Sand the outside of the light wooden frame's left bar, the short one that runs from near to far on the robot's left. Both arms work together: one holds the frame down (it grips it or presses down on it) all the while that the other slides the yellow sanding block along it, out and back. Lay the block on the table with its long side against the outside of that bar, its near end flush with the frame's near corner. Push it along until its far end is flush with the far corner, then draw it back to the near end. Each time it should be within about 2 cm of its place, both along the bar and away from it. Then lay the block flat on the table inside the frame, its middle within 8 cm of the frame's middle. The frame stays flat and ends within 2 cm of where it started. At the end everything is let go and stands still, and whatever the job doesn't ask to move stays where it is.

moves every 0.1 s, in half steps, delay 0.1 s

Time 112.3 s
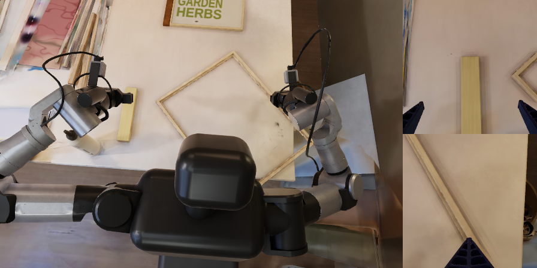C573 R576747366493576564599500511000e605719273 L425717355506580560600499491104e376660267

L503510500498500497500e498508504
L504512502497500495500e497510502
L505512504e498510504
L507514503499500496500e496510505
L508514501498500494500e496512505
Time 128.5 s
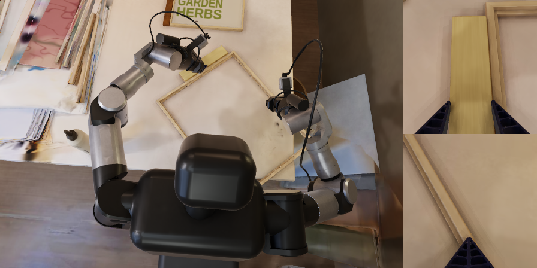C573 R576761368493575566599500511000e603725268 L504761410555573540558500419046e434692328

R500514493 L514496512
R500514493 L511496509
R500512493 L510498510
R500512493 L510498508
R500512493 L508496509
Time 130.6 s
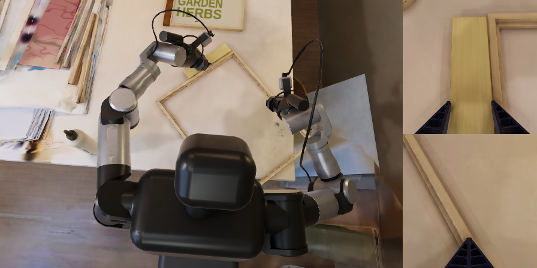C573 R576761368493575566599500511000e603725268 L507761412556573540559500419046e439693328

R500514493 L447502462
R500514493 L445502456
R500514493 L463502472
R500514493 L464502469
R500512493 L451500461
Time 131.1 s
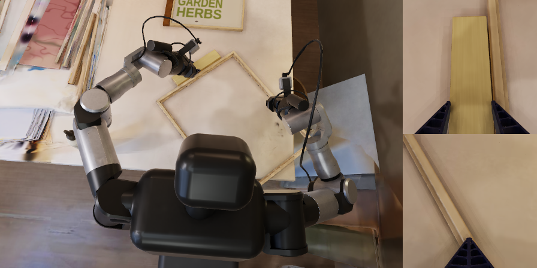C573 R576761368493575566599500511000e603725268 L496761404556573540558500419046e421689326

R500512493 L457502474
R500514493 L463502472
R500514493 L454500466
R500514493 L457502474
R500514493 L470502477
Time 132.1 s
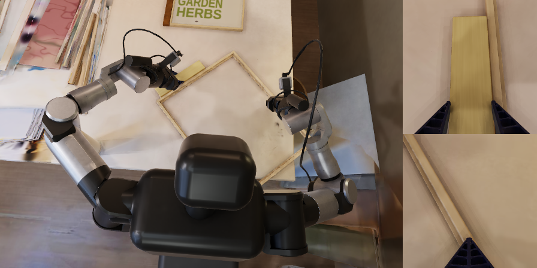C573 R576761368493575566599500511000e603725268 L479761392556573540558500419046e402684317

R500512493 L483500490
R500512493 L484502491
R500512493 L487502495
R500512493 L487500495
R500512493 L485500493
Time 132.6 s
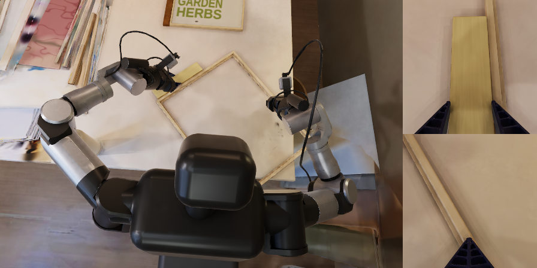C573 R576761368493575566599500511000e603725268 L476761390556573540558500419046e399683315

R500512493 L485502493
R500512493 L489502495
R500510493 L493500497
R500510493 L494500499
R500512493 L496502501
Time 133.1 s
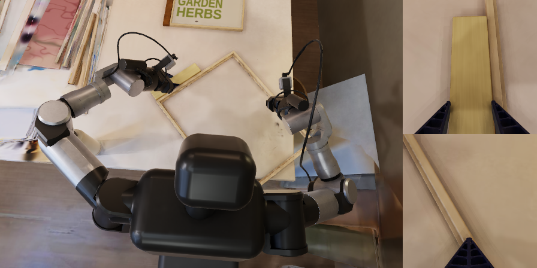C573 R576761368493575566599500511000e603725268 L474761389556573540558500419046e398682314

R500512493 L496502501
R500512493 L496500501
R500514493
R500514493
R500514493
R500486493 L496478501
R499458491 L497454502
R510428479 L528432488
R519412467 L559424469
R528440456 L567454453
R529468451 L565482453
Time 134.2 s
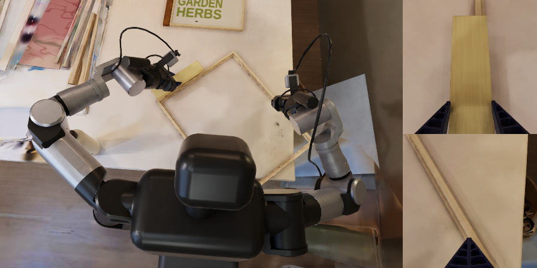C573 R578749362493576564599500511000e607720267 L479750384555574540559500420046e397676313

R529482443 L565498450
R519486465 L548494467
R519490465 L548492467
R523488452 L554494462
R530484445 L568494448
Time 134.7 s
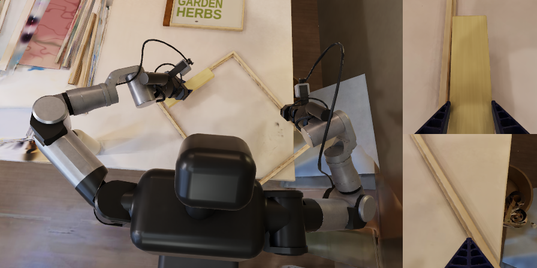C573 R584745351493576564599501511000e611718256 L490750375554574540560500420046e400674315

R520490466 L545494466
R520490466 L546492468
R523486452 L554492462
R532486444e499490440 L570492446
R519490465e501488460 L546492468
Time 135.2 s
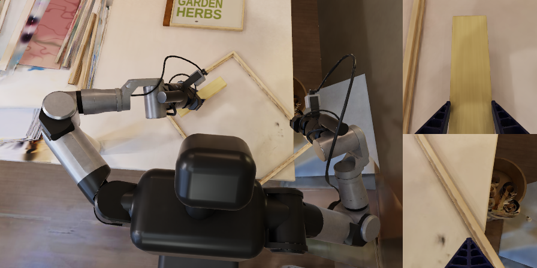C573 R590742339493576564599500511000e611717245 L502751365554574540559500420046e406675319

R516492474 L545494466
R512490472 L553494461
R518492466 L570494446
R511494478 L546492468
R504496492 L540502470
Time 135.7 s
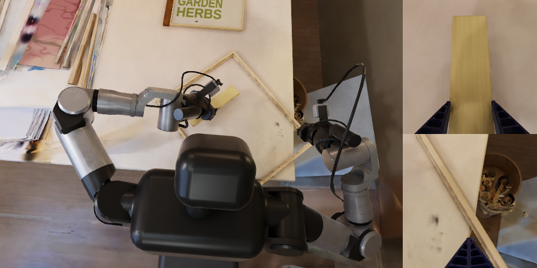C573 R594741332493576564599500511000e610716236 L513751356554574540559500419046e414678323

Re507486495 L543514470
Re507486495 L546518461
L535514470
L522506482
L513510491
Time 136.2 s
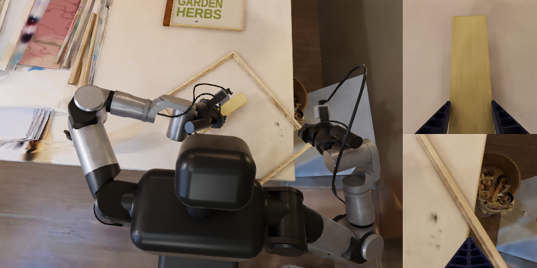C573 R594740331493576564599500510000e610715234 L521754349555574540559501419046e421683326

L508516497
L507520495
L507514495
L507510495
L507508495
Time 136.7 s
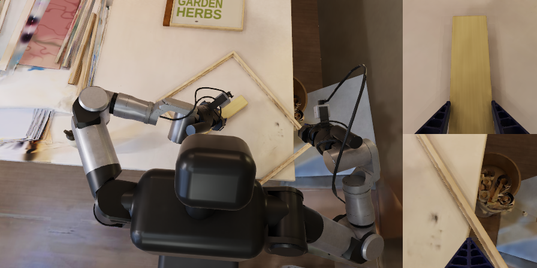C573 R594740331493576564599500511000e610715234 L522759349555574540559501419046e422686326

L507508495
L507508495
L508508497
L508504497
L505502497
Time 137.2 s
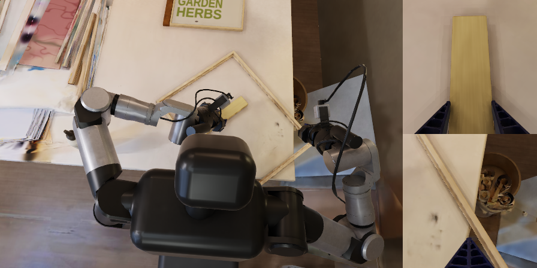C573 R594740331493576564599500511000e610715234 L522761349555573540558501419046e423688326

L504500495
L504500495
L504500495
L504500495
L504500495
L502500496
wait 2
R500494500500500500540 L502500499500502500540
R500488500500500500540 L502500499500502500540
R501486502499500498540 L500500500500500500540
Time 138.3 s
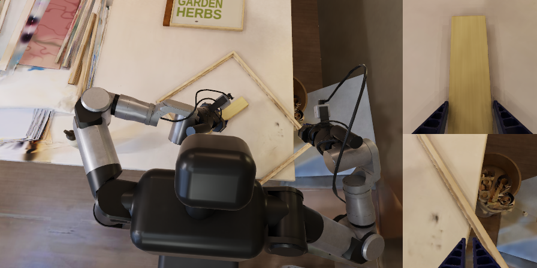C573 R594740331493576564599500511010e610715234 L523761348556573540558500419050e423688326

R501486502500500500540 L500498503500500500533
R500484500500500500540 L497480502500500500518
R503484500500500500540 L496460501500500500509
R503486500500500500529 L484440499
R503490500500500500515e508480497 L475438496
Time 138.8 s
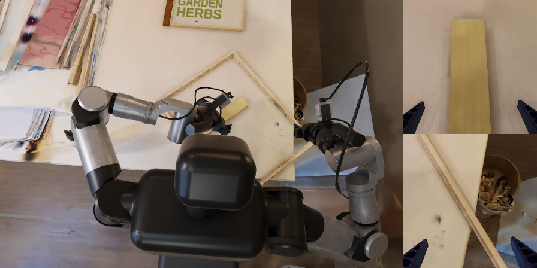C573 R594736331493576564599500511088e612713236 L522758348555574539558499419103e422685326

R503492500e508480494 L475446496
R504496499 L488468496
R503496500 L486476498
R502496499 L483476497
R502496499 L484474499
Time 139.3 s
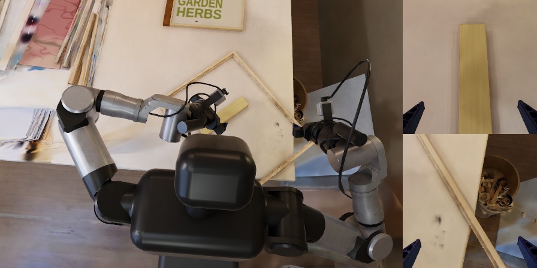C573 R594734331493576564599500511103e613710236 L516747346555574539558499419103e416677324

R501496502 L488478496
L489482498
R503498500 L492486499
R502500499 L494488499
R502498499e504488495 L494488499
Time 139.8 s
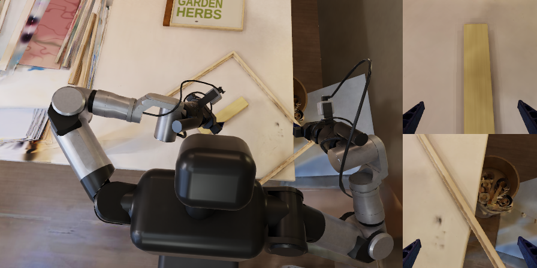C573 R594733331493576564599500511103e614709236 L513743345555574539558500419103e412674322

Re505488497 L494486499
L494488499
R500500500 L496490501
L498494501
R501500502 L500494500
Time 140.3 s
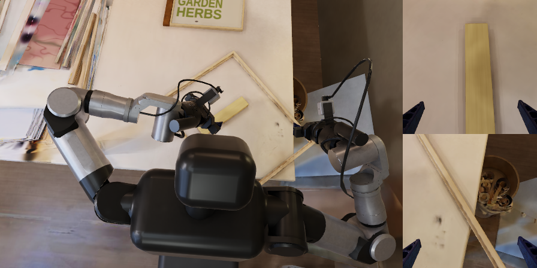C573 R594733331493576564599500511103e614708235 L512742345555574539558500419103e410673321

L500496500
L501496502
hold
hold
hold
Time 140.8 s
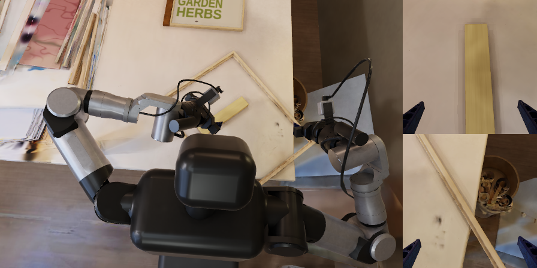C573 R594733331493576564599500511103e614708235 L512741345555574539558500418103e410672321

hold
hold
hold
hold
hold
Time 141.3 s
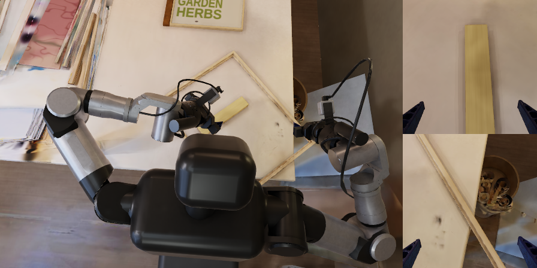C573 R594733331493577564599500511103e614708235 L512741345556573539558500418103e410672321

hold
hold
hold
hold
hold
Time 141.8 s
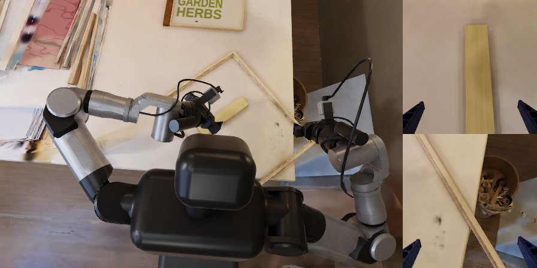C573 R594733331493577564599500511103e614708235 L512741345556573539558500418103e410672321

done
